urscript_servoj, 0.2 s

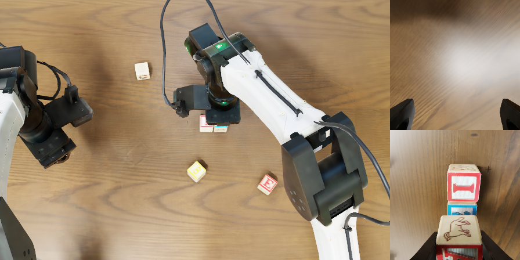R joints 30 127 105 -69 0 -62, 369 -38 73, -3 -2 -100, 100 3 -3, 30. L joints 9 95 72 -68 0 60, 285 298 123, -2 0 -100, -76 -65 1, 69. Camera 37 20 914, 34 0 -94, 0 -100 0
servoj([0.5267, 2.2222, 1.8258, -1.2002, -0.0045, -1.0776]) # right
rq_move(170) # right
servoj([0.1484, 1.6566, 1.2518, -1.1849, 0.0062, 1.0424]) # left
rq_move(57) # left

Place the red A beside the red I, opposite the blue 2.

servoj([0.5401, 2.2399, 1.8827, -1.2200, -0.0040, -1.0470]) # right
rq_move(201) # right
rq_move(54) # left
